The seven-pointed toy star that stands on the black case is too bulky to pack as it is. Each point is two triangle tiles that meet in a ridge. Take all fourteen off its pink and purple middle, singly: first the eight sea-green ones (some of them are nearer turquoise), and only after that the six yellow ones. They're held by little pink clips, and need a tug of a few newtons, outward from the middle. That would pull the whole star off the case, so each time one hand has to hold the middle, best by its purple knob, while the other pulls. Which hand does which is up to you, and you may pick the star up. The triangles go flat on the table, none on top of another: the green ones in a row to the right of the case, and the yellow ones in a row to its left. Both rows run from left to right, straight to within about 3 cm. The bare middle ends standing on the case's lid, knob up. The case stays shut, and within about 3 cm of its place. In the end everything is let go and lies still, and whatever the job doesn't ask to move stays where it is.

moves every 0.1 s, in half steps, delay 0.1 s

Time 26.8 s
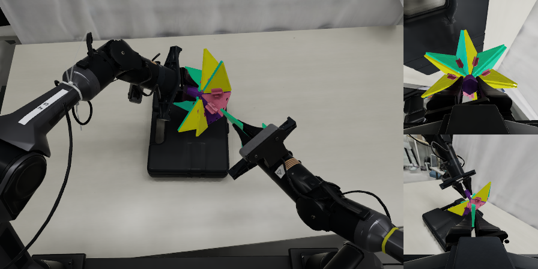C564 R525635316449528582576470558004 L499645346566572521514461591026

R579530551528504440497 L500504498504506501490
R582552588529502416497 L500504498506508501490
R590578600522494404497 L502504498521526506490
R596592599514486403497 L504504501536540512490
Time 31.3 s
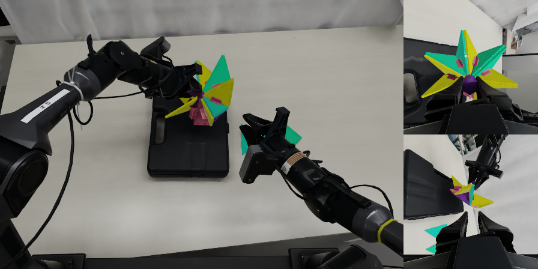C564 R524639322447531579517413546022 L501645347568570522573432494026

R456496516490498508500
R475502513493500503500
R486500507
R491496502
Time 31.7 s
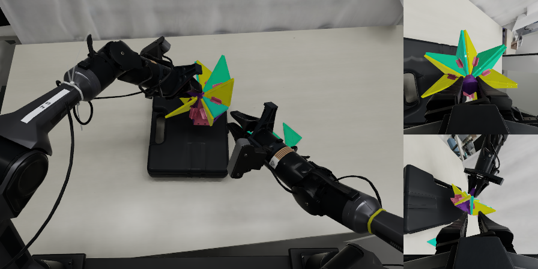C564 R520639324446533578520415549022 L501645347568570522573432494026

R491494502
R492494500
R492494500
R494496501
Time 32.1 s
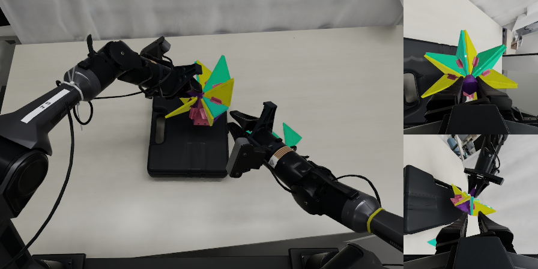C564 R519638324446533578520415550022 L501645347568570522573432494026

R496498501
hold
hold
hold
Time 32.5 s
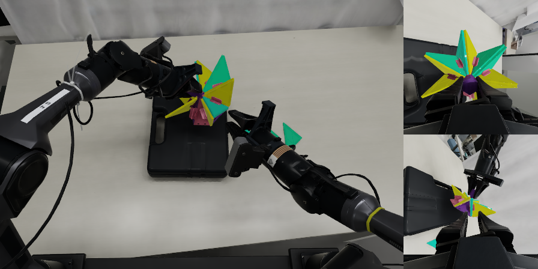C564 R518638324446533577520416550022 L501645347568570522573432494026

hold
R494504511498500500500
R485510523496500497500
R479514532
R476518536495500497500
R477516532
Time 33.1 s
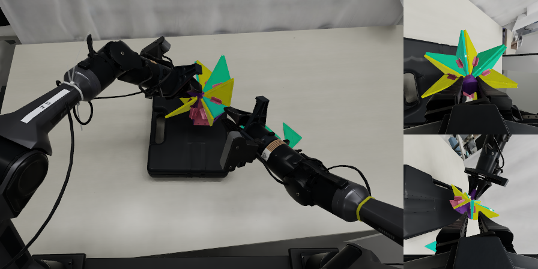C564 R516640328447536577518416552022 L501645347568570522573432494026

R478512528496500499500
R485510522
R489506516
R494504509500500500478
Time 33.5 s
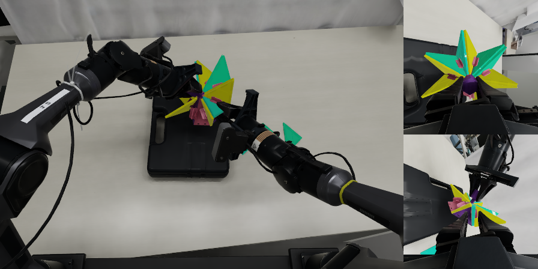C564 R513643332447538576517417554022 L501645347568570522573432494026

R497500504500500500478
R500498502500498500491
hold
hold
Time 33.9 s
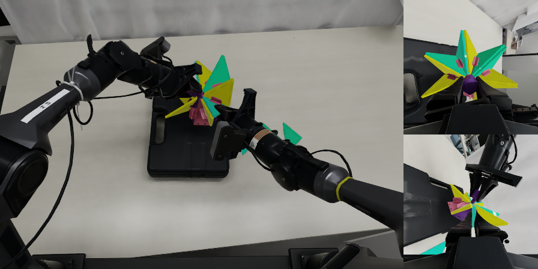C564 R512643333447539575517418554004 L500645347568570522573432494026

hold
R504492489502500502497
R513486478504500503497
R532474451507500506497
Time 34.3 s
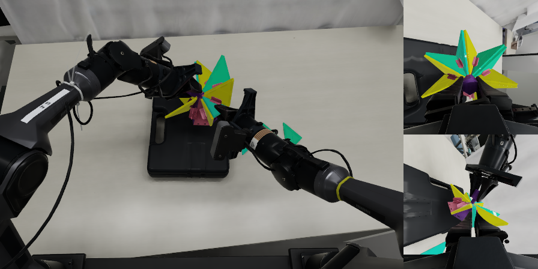C564 R512643332447539575517418554004 L501645347568570521573431494026

R550464426511498506497
R569464410514502509497 L494500507
R582472407516504509497 L494502507
R585490446516508499497
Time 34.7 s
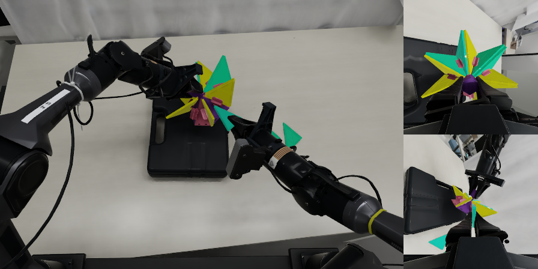C564 R520638321445533577520415550004 L501645347568570521572431494026

R582500490517512489497
R584516550513516476497 L502502498502504502490
R586530589511516466497 L502500498504506503490
R599550606502514462497 L502498498517522506490
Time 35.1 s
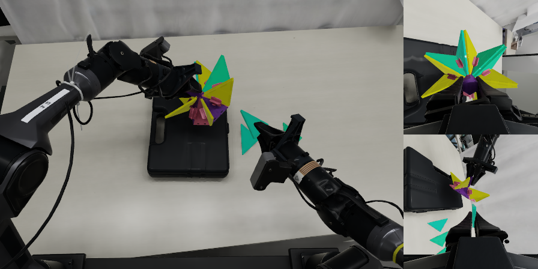C564 R535639321454530583516410541004 L500645347568570522573432494026

R607562607498510461497 L505496497531540506490
R619574589490506467497 L507494493553566509490
R626580575487504473497 L508494489565584509490
R632590551482502480497 L511492488578596508490
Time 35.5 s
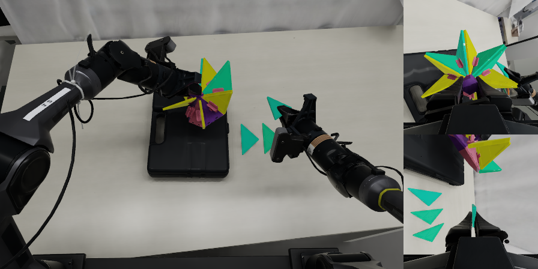C564 R554651338468543584499411545004 L500646347569570519571440464026

R634596531479500483497 L511490486585600505490
R629598510477500491497 L511490484588600500490
R620596494478500496497 L510490482590600498490
R593590484482500500497 L510490482583590492490
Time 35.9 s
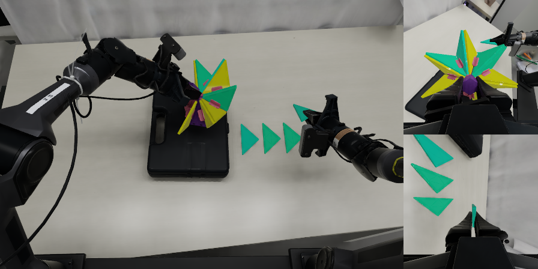C564 R577667343474556578492418556004 L501646346575566512538474411026

R569582481487498503497 L510490482577580491490
R535556487493498503497 L509490484555558491490
R516536493 L509490486537542491490
R502514498 L507488487516524491490
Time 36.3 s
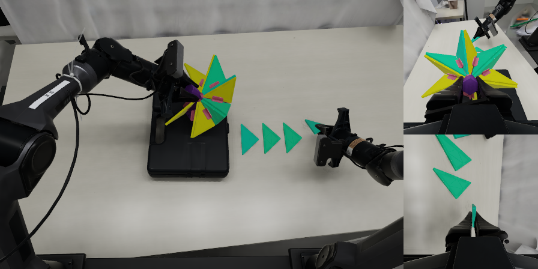C564 R588680341474563573493423563004 L501647345579561506498513401026

L507488487504512493490
R502496502 L507488487497506493490
R502496502 L509488487495504493490
R502496500 L509488487495504493490
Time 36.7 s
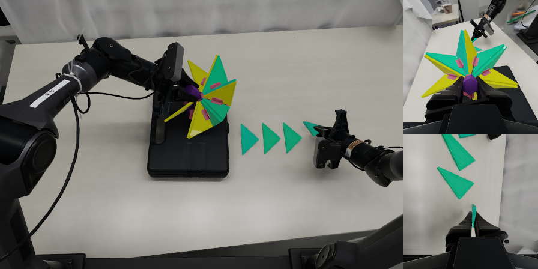C564 R588682340473563573492423563004 L501647345580560505492519402026

L509488487495504493490
L506492489497504495490
L504496493
L501498496
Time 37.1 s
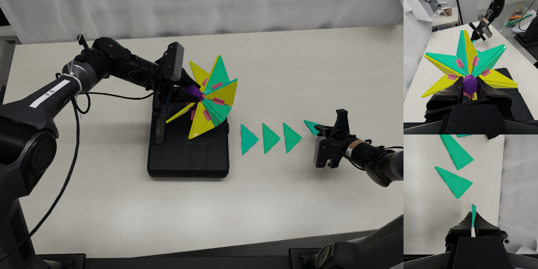C564 R588681341473562574493422562004 L501646344581558503491518402026

hold
hold
hold
hold
R499502496500500500540
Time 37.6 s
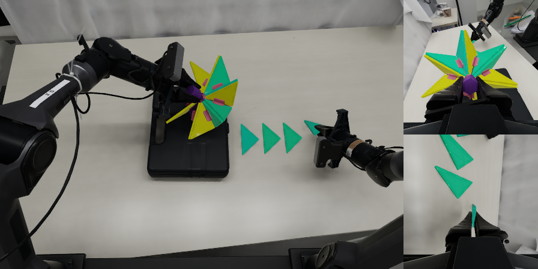C564 R588681341473562574493422562004 L502646344582558503491518402026

R501502496500500500540
R506502479500500500536
R513502464500500500516
R503492458
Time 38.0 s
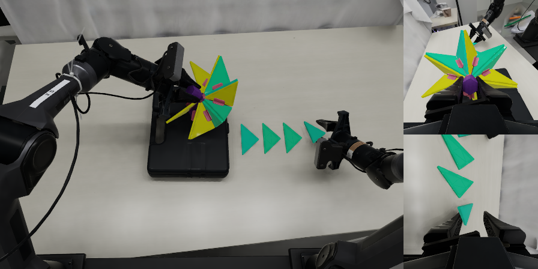C564 R589682339474562574494422563047 L502646344582558503491518402026

R490480459504496501500
R450454484509492504500
R420436504513490507500
R385418513516490511500
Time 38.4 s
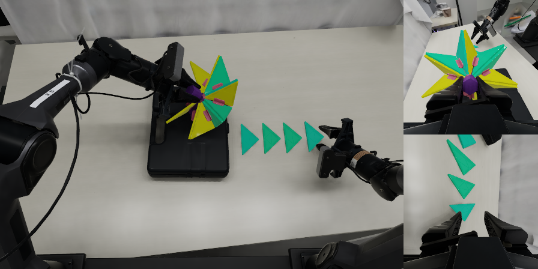C564 R586678334472560575494421561049 L502646344582558503491518402026

R365408513519492518500
R357404501519492526472
R357402489518490530472
R359402471516488534485
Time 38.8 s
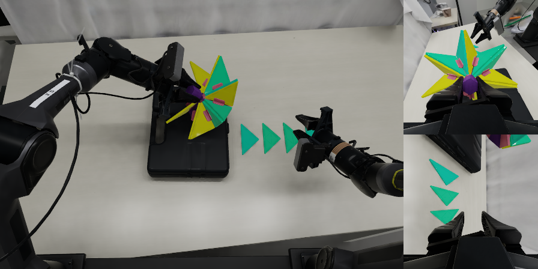C564 R564663335462549579498415552030 L502646344582558503491518402026

R360402457515488538500
R371408443510486541500
R381414435508484542500
R393438454501484535500
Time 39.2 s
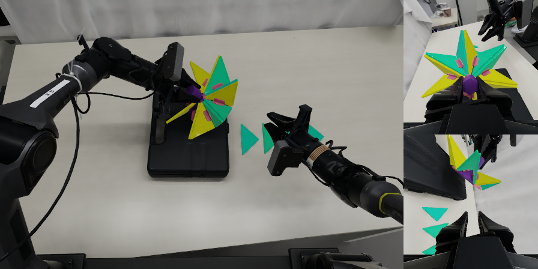C564 R541648328447533578511411544022 L502646344582558503491518402026

R401458474496482528500
R429480498492486517500
R450492514494490509500
R472500515495496505500
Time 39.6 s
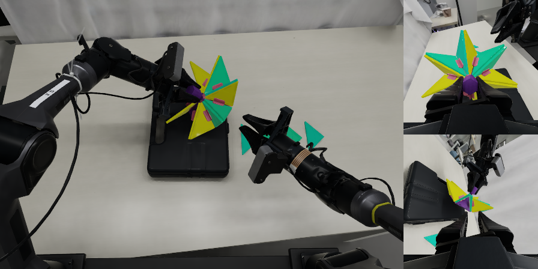C564 R526641324436525572519414547022 L502646344582558503491518402026

R485500511
R493498507
R495496505
R495496505
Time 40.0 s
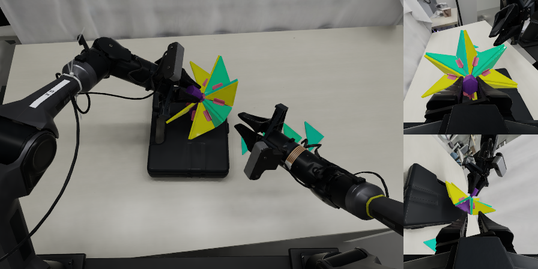C564 R524642325435526572519415548022 L502646344582558503491518402026

R495494505
R495496503
hold
hold
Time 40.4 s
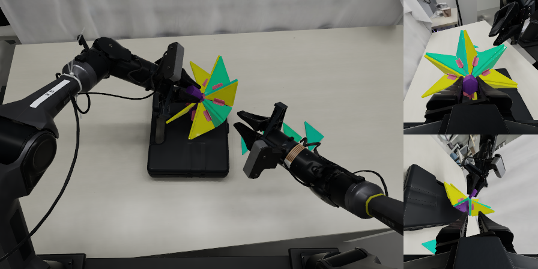C564 R523641325435525571520415548022 L502646344582558502491518402026

hold
hold
hold
hold
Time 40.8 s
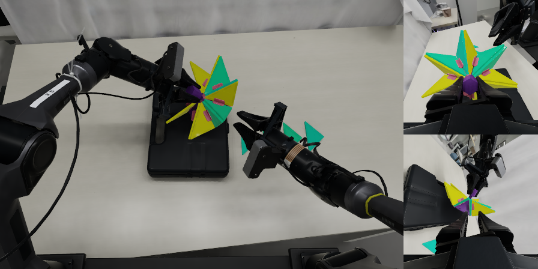C564 R523642325435525571520415548022 L502646344582558502491518402026

R493506513498498498500
R485514523495496497500
R473518531494494499500
R465520530495492497500
R464518525496492497500
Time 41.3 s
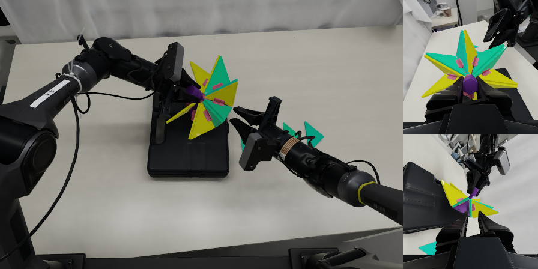C564 R521644330434528570519416551022 L502646344582558502491518402026

R469512522498492498500
R476510516500494498500
R483506511
R489504504500496498478
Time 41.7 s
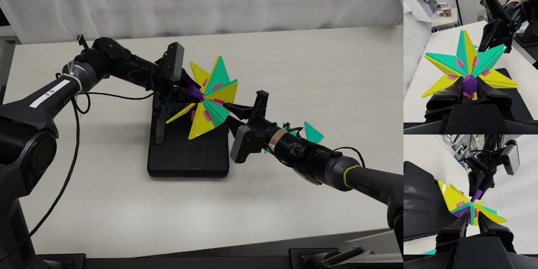C564 R516646333432530567517417553022 L502646344582558502491518402026

R495500503502498498478
R498498502502498498491
R500500500
hold
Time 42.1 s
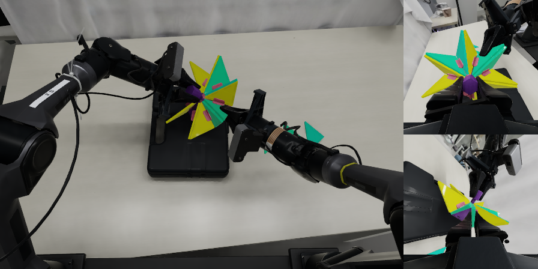C564 R515646334432530567516417554004 L501646344582558503491518402026

hold
R507494487502500500496
R515490478
R540482453506506501496
R563474429508512502496
R588480418508518502496 L494504509
R602486421508524502496 L494504511
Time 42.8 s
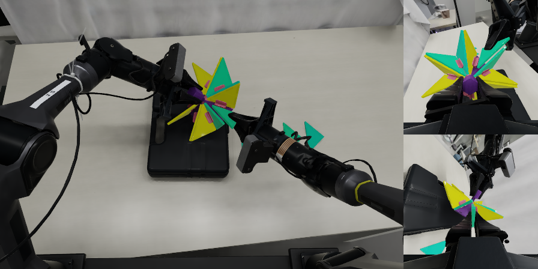C564 R522644326434528570518416551004 L502645343582557501489517402026

R600500461507526493496 L499504504
R592510498505524487496
R596528550501520476496 L503502496496500499490
R606542583495516466496 L503500496495498497490
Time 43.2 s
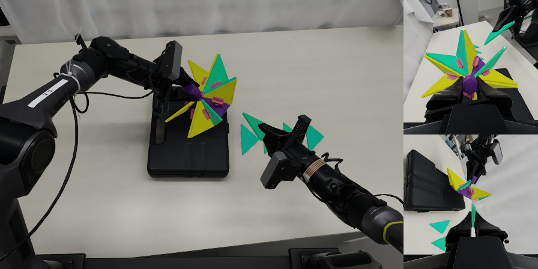C564 R538643322446528580522413545004 L501645345582557504492518402026

R620556594491512463496 L500498498481488484490
R631562590489510465496 L498496500467478471490
R645570570486510469496 L498494500467476471490
R650574557484510470496 L495492503475480474490
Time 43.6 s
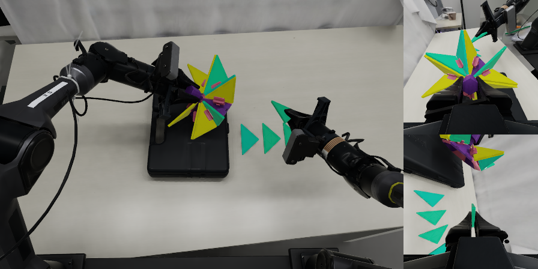C564 R562654339461542582509413549004 L501645344587550504501507400026

R654580535483508472496 L498492502485488485490
R657582522483508474496 L500492502492494490490
R650584504482506478496 L502492500497498495490
R644584493481506482496 L502492498
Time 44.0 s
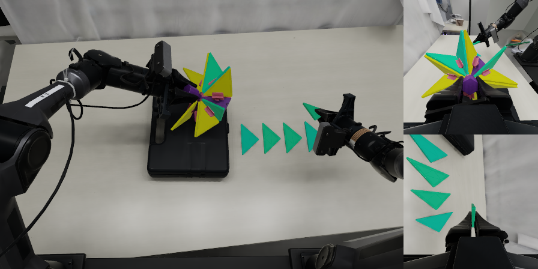C564 R585665344470553579501417556004 L500645345589545506507501400026

R613580484484504487496 L500494498
R588576481488502489496 L500494498
R548558485493500493496 L500494498
R524540491 L500496498
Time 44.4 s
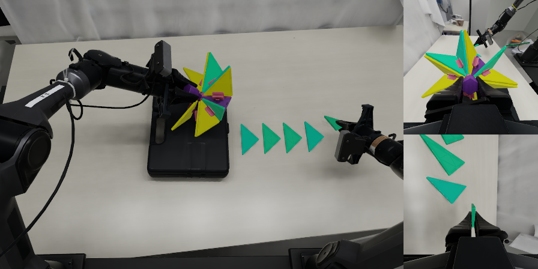C564 R603678342476561575498422563004 L500645345589545507507500400026

R509518496 L500496498
R506504499 L500496498
R506498501 L500498498
R504498501
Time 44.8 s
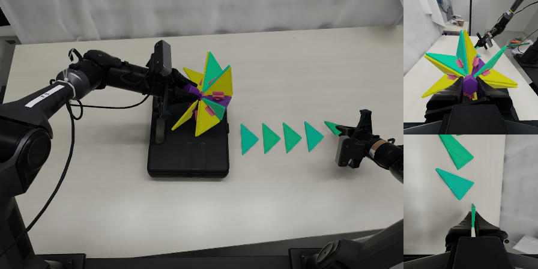C564 R604682341476563574495423564004 L500645345589544507508500400026

R504498499
R504498499
hold
hold
hold
